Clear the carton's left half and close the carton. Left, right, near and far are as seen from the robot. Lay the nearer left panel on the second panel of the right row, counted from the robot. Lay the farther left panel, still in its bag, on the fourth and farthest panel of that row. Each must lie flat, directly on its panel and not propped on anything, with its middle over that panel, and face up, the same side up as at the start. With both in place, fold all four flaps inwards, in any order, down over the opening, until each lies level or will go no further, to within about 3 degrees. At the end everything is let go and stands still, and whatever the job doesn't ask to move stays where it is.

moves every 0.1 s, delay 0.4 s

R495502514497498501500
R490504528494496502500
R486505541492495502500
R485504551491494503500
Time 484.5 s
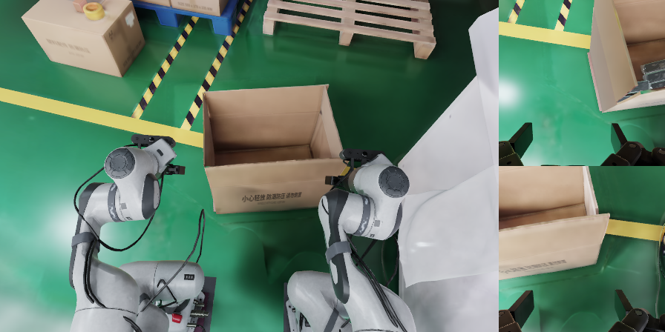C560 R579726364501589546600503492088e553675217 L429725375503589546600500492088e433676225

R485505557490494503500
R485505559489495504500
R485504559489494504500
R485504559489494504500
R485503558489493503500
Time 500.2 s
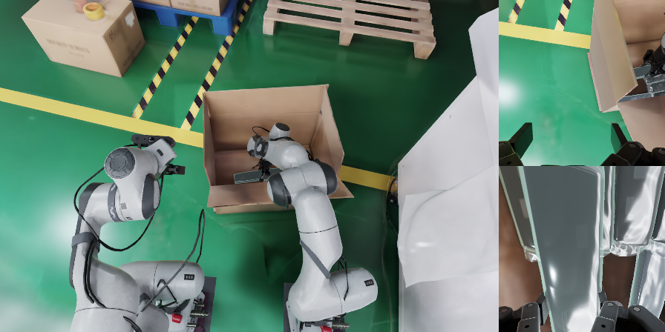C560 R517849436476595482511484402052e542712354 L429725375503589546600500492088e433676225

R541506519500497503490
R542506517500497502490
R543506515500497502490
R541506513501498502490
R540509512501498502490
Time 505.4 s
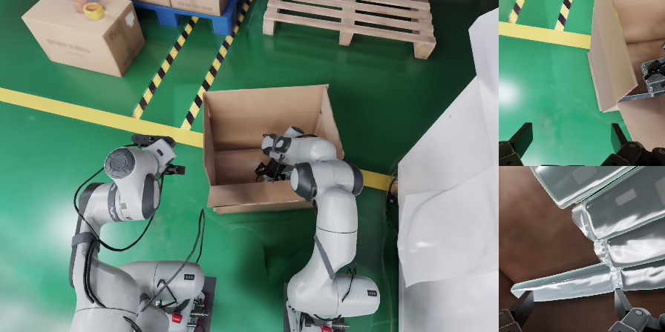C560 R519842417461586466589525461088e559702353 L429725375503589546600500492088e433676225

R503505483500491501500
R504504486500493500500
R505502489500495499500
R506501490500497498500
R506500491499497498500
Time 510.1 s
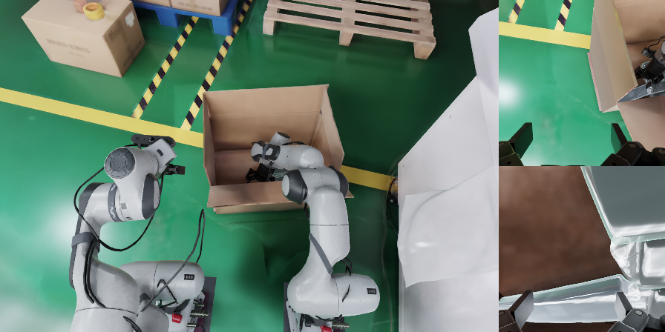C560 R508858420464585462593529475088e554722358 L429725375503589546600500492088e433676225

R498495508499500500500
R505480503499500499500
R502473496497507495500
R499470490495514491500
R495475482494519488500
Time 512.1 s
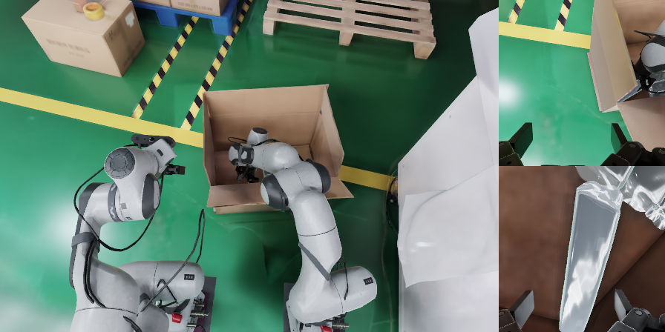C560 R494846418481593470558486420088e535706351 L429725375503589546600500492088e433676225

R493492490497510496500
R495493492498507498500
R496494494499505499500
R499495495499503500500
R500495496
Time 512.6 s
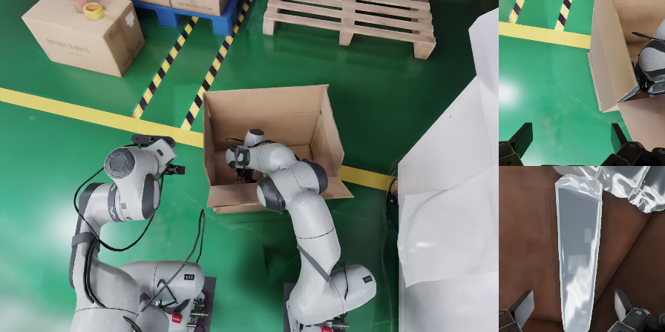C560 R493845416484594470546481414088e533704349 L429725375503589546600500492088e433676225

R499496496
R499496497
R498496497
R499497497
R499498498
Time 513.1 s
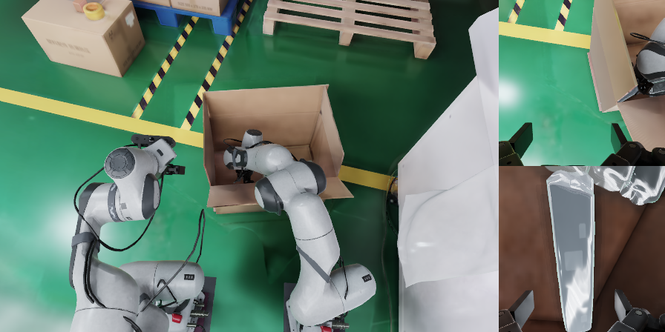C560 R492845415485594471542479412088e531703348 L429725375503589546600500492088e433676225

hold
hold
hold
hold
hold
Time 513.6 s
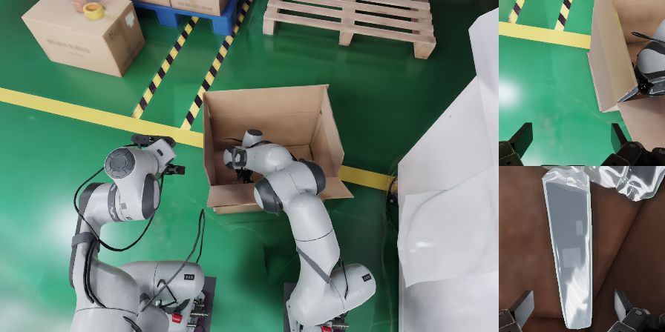C560 R492843414484594470541479411088e530702347 L429725375503589546600500492088e433676225

hold
hold
R496513497500499502500
R492525494501497503500
R489536493501496504500
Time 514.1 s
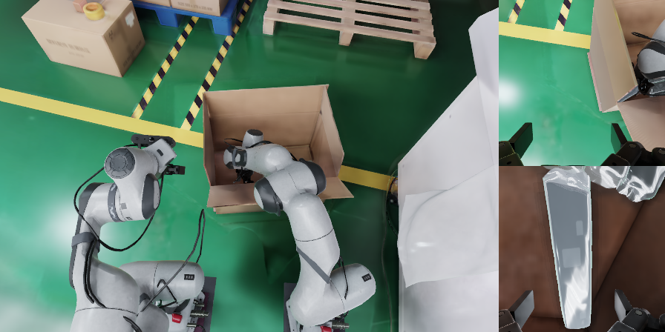C560 R492843414484594470542479411088e530702347 L429725375503589546600500492088e433676225

R487545494502496505500
R489546498502498504500
R492543503502499503500
R493536509502500502500
R494530512502501502500
R493521513502501502500
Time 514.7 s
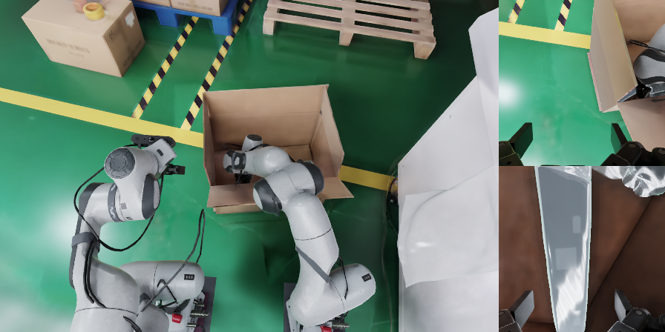C560 R490851410483593469546480414088e530705348 L429725375503589546600500492088e433676225

R493515513502501502500
R494511512502501502500
R494508511502501502500
R495508509502501502460
R495508508502501502460
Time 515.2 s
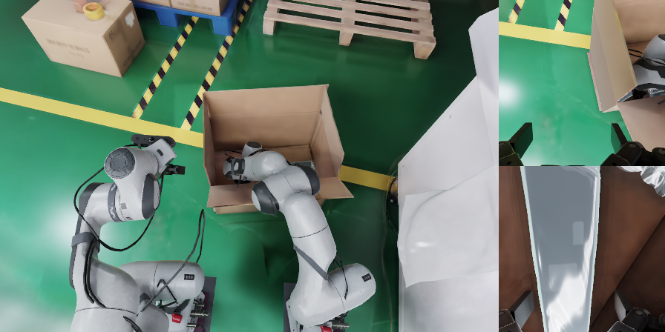C560 R490860408483593469547480414088e529712350 L429725375503589546600500492088e433676225

R496508507502501502460
R498506505501501501460
R499504503501501500460
R500503500500500500460
R500504499500500499460
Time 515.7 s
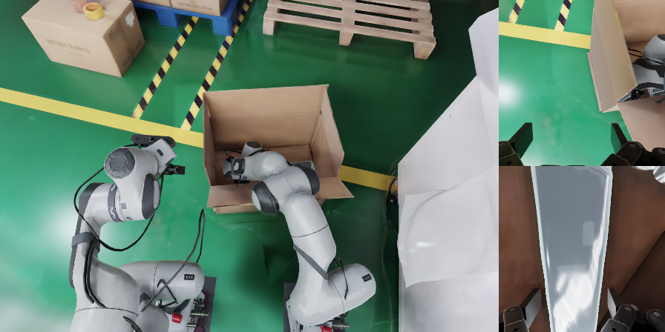C560 R489861410481594470547482414070e529714351 L429725375503589546600500492088e433676225

R500504499500500499460
R500504499500500499460
R500504499
R500504499
R500504499
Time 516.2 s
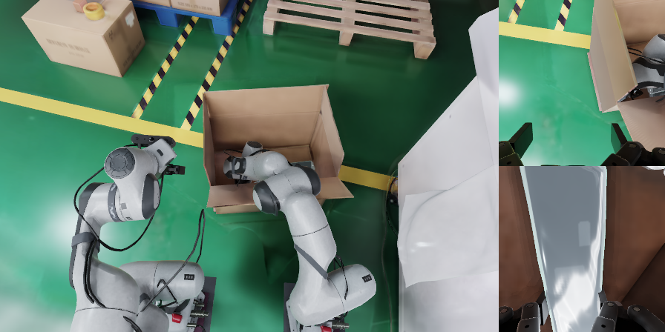C560 R488862412480594471547483413052e530714351 L429725375503589546600500492088e433676225

R500504499
R501491500
R501478501
R502465502
R502453503
R503454501
R503461496
R504470491
R504477488497500499490
R504481488497500498490
R504482488497500498490
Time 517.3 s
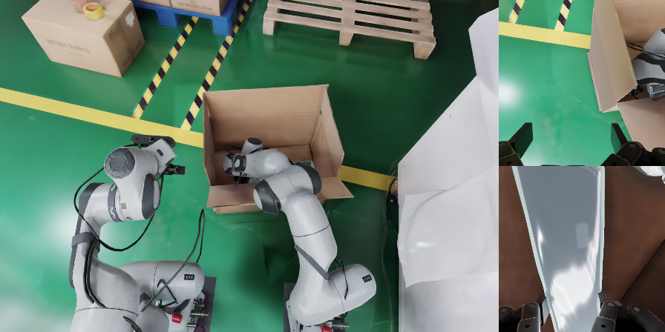C560 R488857415479594473547485413052e530712351 L429725375503589546600500492088e433676225

R504482490
R504485494
R503490497
R503496499
R502501500
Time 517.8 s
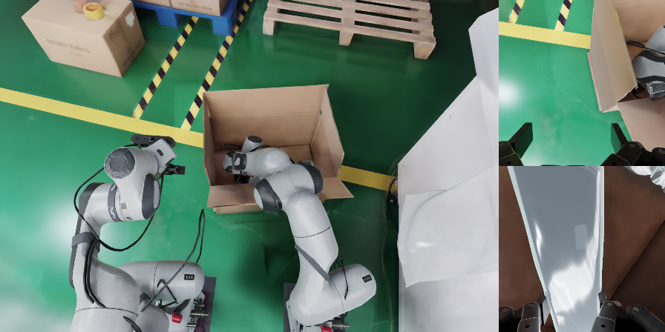C560 R488853414479594471547484413051e531709350 L429725375503589546600500492088e433676225

R502504501
R501505502
R500504503
R499504504
R498503504
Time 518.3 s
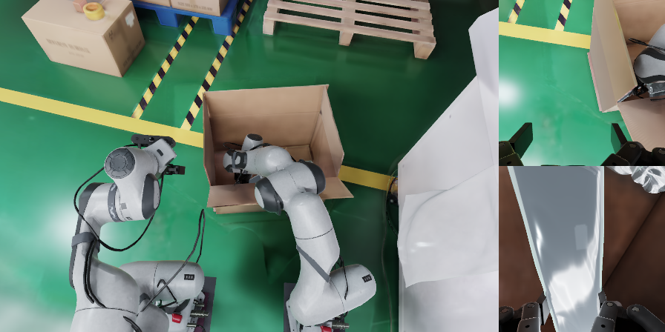C560 R489849412481594470546482413051e531704349 L429725375503589546600500492088e433676225

R498503504
R498503504
R498503504
R513503506500504501490
R528503508500508501490
R541502509500511501490
R536501507500510502490
R537499504500511503490
R536497502501512503490
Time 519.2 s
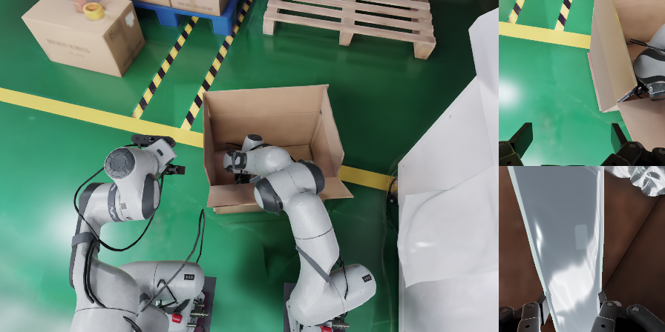C560 R491849412481594471546482413051e531705349 L429725375503589546600500492088e433676225

R539496501501513503490
R531494499501511503490
R533492499501510503490
R535490499501511503490
R540490499501511503490
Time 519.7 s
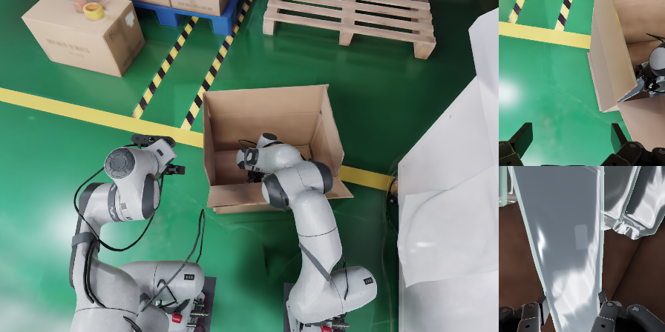C560 R506852417479594473534481408051e537705351 L429725375503589546600500492088e433676225

R532490498501509504490
R534491497501508504490
R536492496501506504490
R540493496501506503490
R532492496502504503490
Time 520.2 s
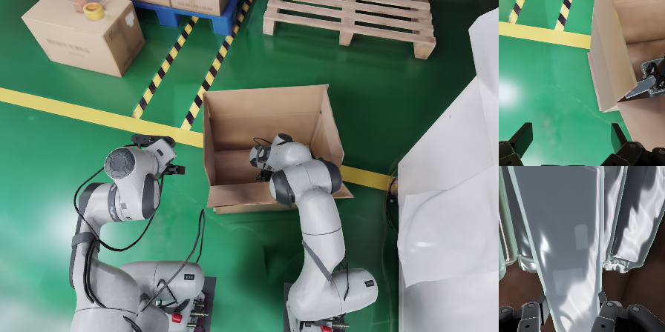C560 R521853419477594476522481404051e544704352 L429725375503589546600500492088e433676225

R533493495502503504490
R534494494502502504490
R539495493501501504490
R531494493501501504490
R532498494501501504490
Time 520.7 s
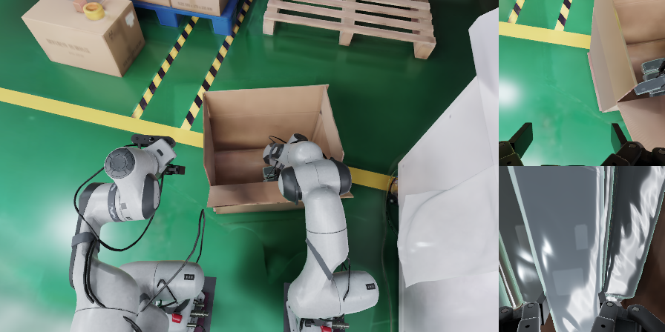C560 R536853421475594478515481403051e550704353 L429725375503589546600500492088e433676225

R534502493501500504490
R525503493500500504490
R515505494500500504490
R504506495500499504490
R497507497500499503490
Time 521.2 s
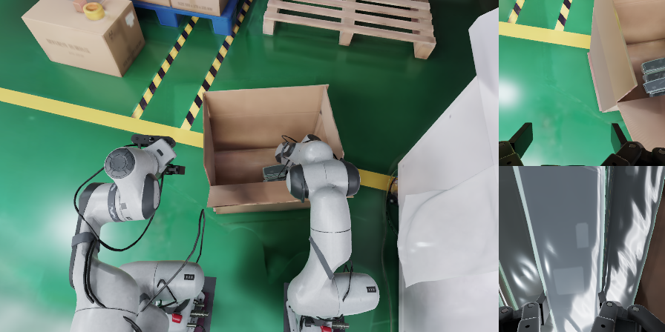C560 R550854421475594479513482402051e556704354 L429725375503589546600500492088e433676225

R495507498500499503490
R495506499500499503490
R495505499500499503490
R495504499500500503521
R495504499500500503521
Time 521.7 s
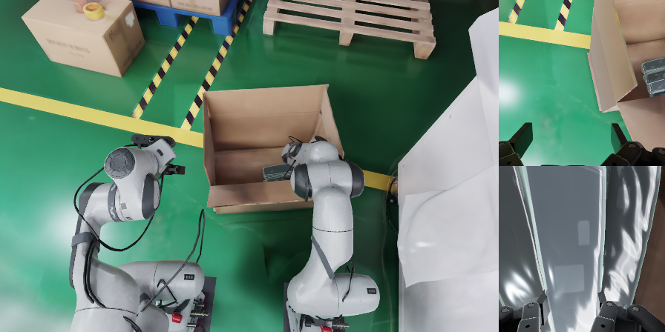C560 R557855420474594479513482403051e560704354 L429725375503589546600500492088e433676225

R495504499500500503521
R495504499500500503515
R496501500501500503505
R497500500
hold
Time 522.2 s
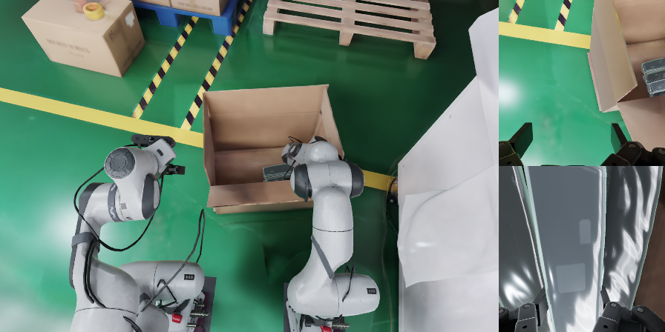C560 R557856420474594479513482403061e560705354 L429725375503589546600500492088e433676225

hold
hold
hold
hold
hold
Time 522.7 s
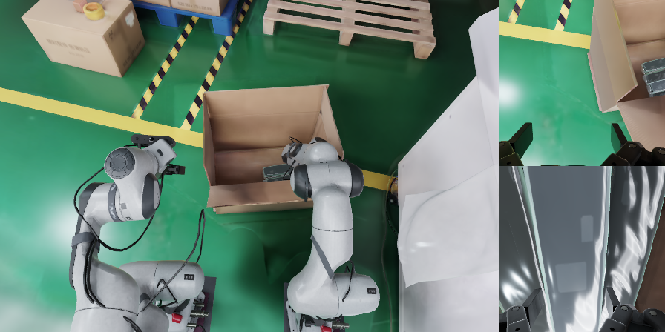C560 R555856420472594479514483403072e560706354 L429725375503589546600500492088e433676225

R499486500
R498471501
R496453507501500497500
R494437512502500496500
R492425518503501492500
R492419520503502489500
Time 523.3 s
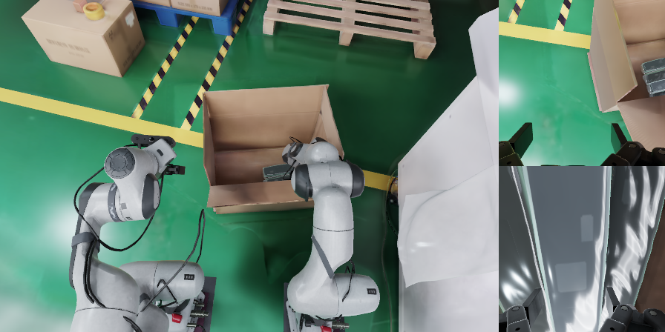C560 R555856420471593480514483402072e560705354 L429725375503589546600500492088e433676225

R493418520503503486500
R494420519504503486500
R497421516503503486460
R501422514503503487460
R506421510502503489460
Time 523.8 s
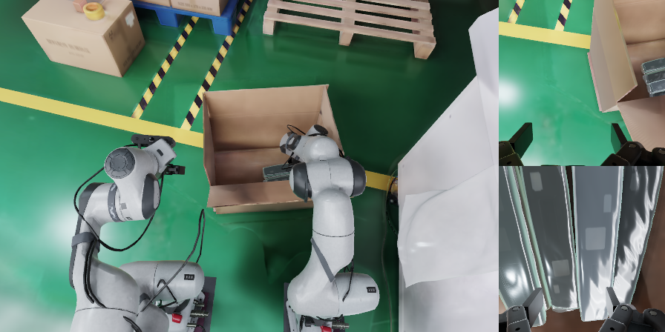C560 R552838430474596485513488401072e557695350 L429725375503589546600500492088e433676225

R510419508502502490460
R513418504502502492460
R515417503502502492461
R516417501501502493472
R516417500501502493482
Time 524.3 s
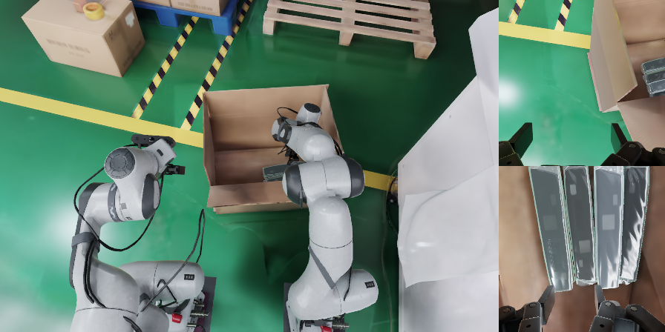C560 R549811439486599492510494401044e550682342 L429725375503589546600500492088e433676225

R515417500501502494492
R515418501501502494500
R515418501501502494500
R516419502501502493500
R516419502501502493500
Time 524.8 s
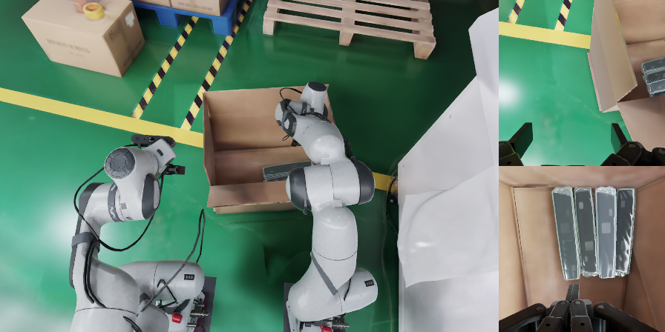C560 R553783442491599496509497400000e551672333 L429725375503589546600500492088e433676225

R516420503501502493500
R516420503501502493500
R517420504502502493500
R514442503501502494500
R511464501500503495500
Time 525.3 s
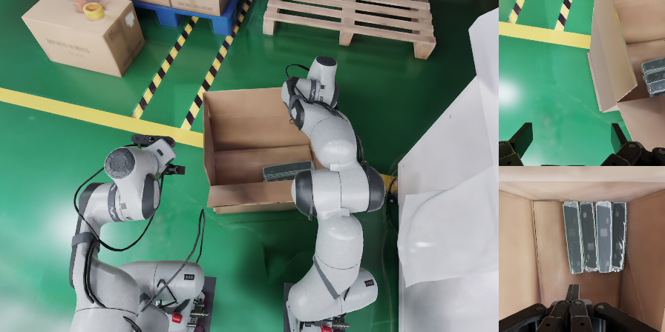C560 R557755444494600498509499400000e553667327 L429725375503589546600500492088e433676225

R509484500500503495500
R508494499499503495500
R507497499499503496500
R506496500499503496500
R504496500500502497500
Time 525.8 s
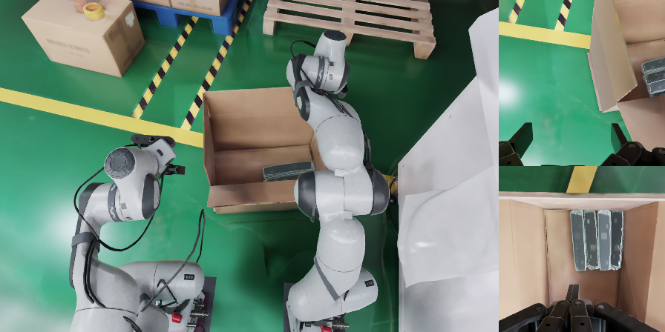C560 R560734446496600500510501401000e554665325 L429725375503589546600500492088e433676225

R503496501
R501497501
hold
hold
hold
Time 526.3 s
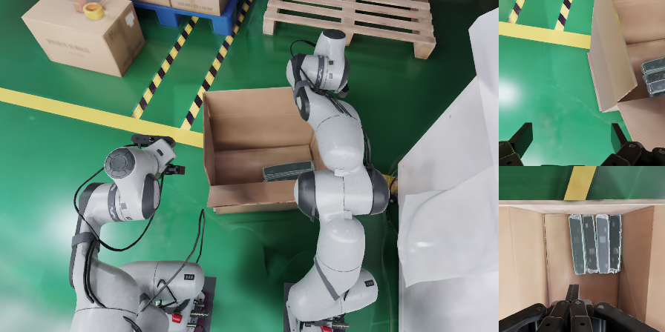C560 R561733446499600500508500400000e554665326 L429725375503589546600500492088e433676225

hold
hold
hold
hold
hold
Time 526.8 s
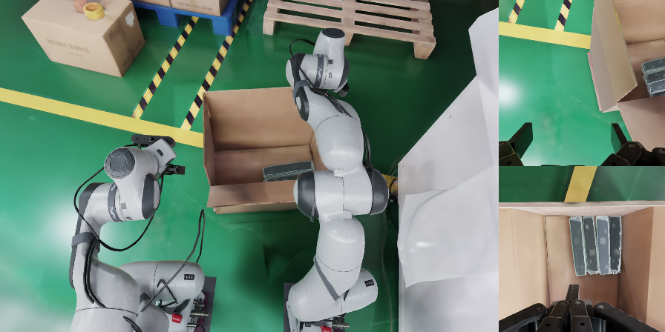C560 R561732446500600500508500400000e554665326 L429725375503589546600500492088e433676225

R513501499 L506502513496499499460
R526501498 L512505526491498498460
R538502497 L519507539487496498460
R531502497 L518506536488497498460
R533503497 L521508542486497498460
R533503497 L522508545485497497460
R537504497 L525508549484496496460
R528503498 L520506538487497497461
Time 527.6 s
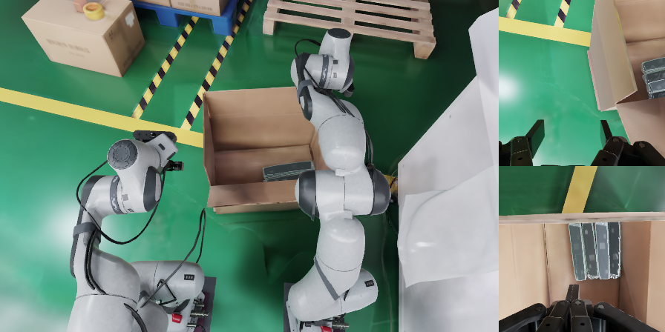C560 R568732446501600500506500400000e555665326 L431726379503591542600499494062e433670231

R530503499 L521506539486496497471
R531503500 L522506539485496497480
R536503500 L524505543483495496489
R527502501 L520504534486497497500
R523510502501498502500 L520507537486497497500
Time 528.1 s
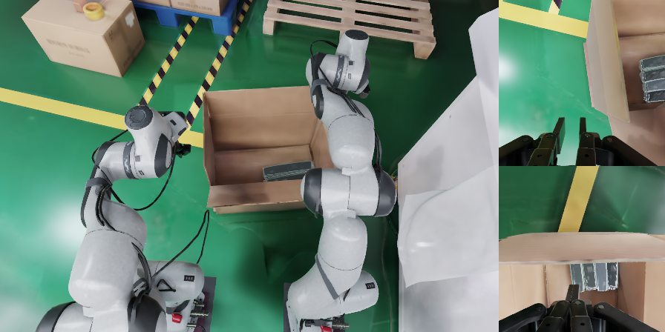C560 R581733444501600499506499400000e559666326 L436729393504595529600496498016e433656254

R519517502501498503500 L521509539485496496500
R520524503501498503500 L523509542484495496500
R513534504502498503500 L520521537486496497500
R505541505502499503500 L516533530489497498500
R497542504503499504500 L513539521491498498500
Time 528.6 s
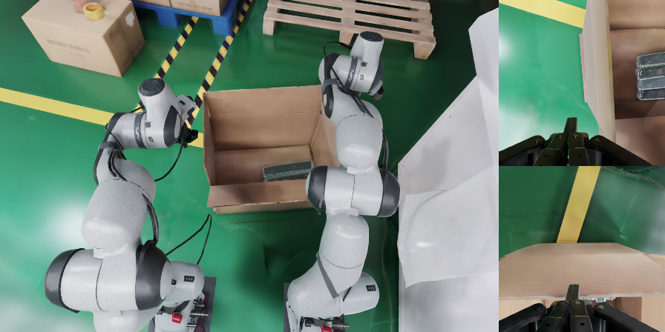C560 R593734443502600499506499400000e562667328 L442731405506599515600493502000e434650276

R478533502503499505500 L520537512494498498500
R463522500503498506500 L528532509497498498500
R456512499503498506500 L531524507
R452509498503499506500 L539514506
R451508496503501507500 L544507505
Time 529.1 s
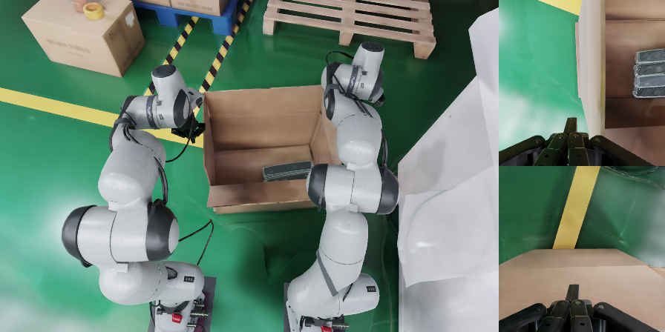C560 R598746444503600497506497400000e563669330 L446741416508600502599491506000e435649296

R451509494504501507500 L549502505
R452514493504501507500 L552505505
R453519492503501507500 L552510507
R453522492503502508500 L551515508
R465516492503502507500 L536513508
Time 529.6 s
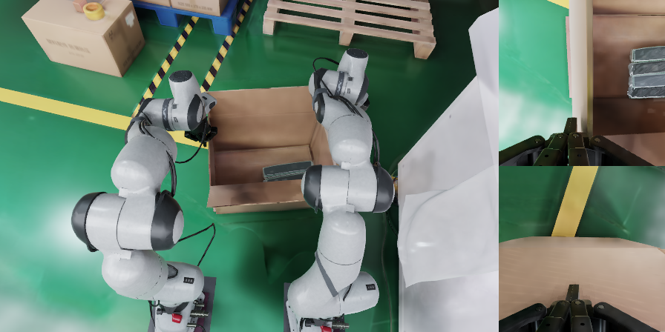C560 R585752444500600496509496400000e560669330 L458749417509600500599491507000e437650302

R469519492503502507500 L533518508
R470522493503502506500 L533522508
R468528492503502507500 L537527508
R468534493502502507500 L538534507
R470537493502502507500 L537539507
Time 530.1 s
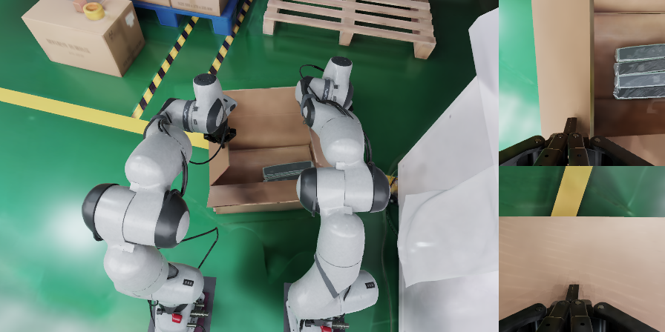C560 R572759444496600497509497400000e556668329 L475752418509600500599491507000e440651306

R475536495502502506500 L531538507
R479538497502502506500 L527540507
R481541497502502506500 L524542507
R484537498502501505500 L519537507
R488535499503501505500 L515536507
